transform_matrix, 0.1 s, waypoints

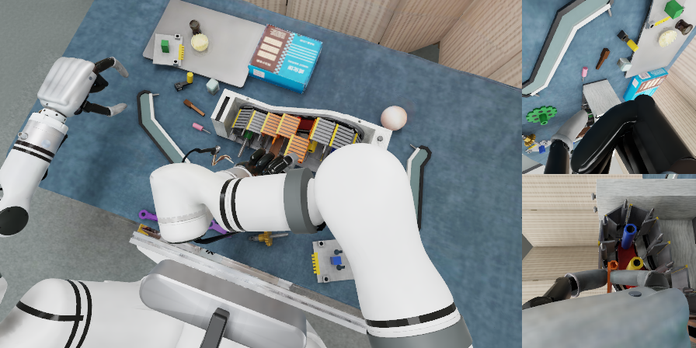R 338 -17 171, 77 -64 1, 1 -1 -100, 1, tips 4 103 110, -7 110 141, -14 81 85, -30 80 74, -46 82 66. L 346 371 189, 45 -57 -69, 88 15 44, 53, tips 10 88 132, 27 135 147, 22 86 74, 40 82 70, 57 84 62. Camera 138 -5 751, 24 8 -97, 33 -94 1
right matrix: -0.638 0.007 0.770 0.338 -0.770 -0.006 -0.638 -0.017 0.000 -1.000 0.009 0.171; gripper: 0.001; thumb: 0.004 0.103 0.110; index: -0.007 0.110 0.141; middle: -0.014 0.081 0.085; ring: -0.030 0.080 0.074; little: -0.046 0.082 0.066
left matrix: 0.145 0.882 0.448 0.346 0.810 0.154 -0.566 0.371 -0.569 0.445 -0.692 0.189; gripper: 0.053; thumb: 0.010 0.088 0.132; index: 0.027 0.135 0.147; middle: 0.022 0.086 0.074; ring: 0.040 0.082 0.070; little: 0.057 0.084 0.062

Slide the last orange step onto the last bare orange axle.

right matrix: -0.636 0.011 0.772 0.343 -0.772 -0.010 -0.636 -0.017 0.001 -1.000 0.015 0.171; gripper: 0.000; thumb: 0.004 0.103 0.111; index: -0.007 0.110 0.140; little: -0.046 0.082 0.067
left matrix: 0.158 0.881 0.446 0.347 0.806 0.146 -0.574 0.370 -0.571 0.450 -0.687 0.189; gripper: 0.058; index: 0.027 0.133 0.147
